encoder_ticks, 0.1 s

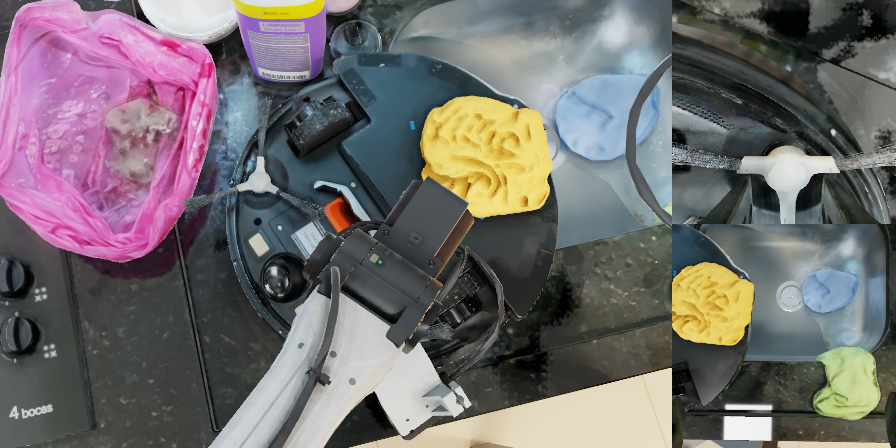R joints -12 78 97 -83 -7 -12, 279 -288 303, 45 3 -89, 3 -100 -1, 98. L joints -48 107 78 -62 1 110, 226 -3 69, -1 -1 -100, -38 93 0, 35. Camera 163 40 790, 23 -6 -97, -23 -97 0
1914,2930,3154,1100,1974,1916,98,1504,3263,2938,1346,2058,3299,35

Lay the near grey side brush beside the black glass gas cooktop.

1914,2930,3154,1100,1974,1916,98,1502,3270,2933,1351,2051,3292,36
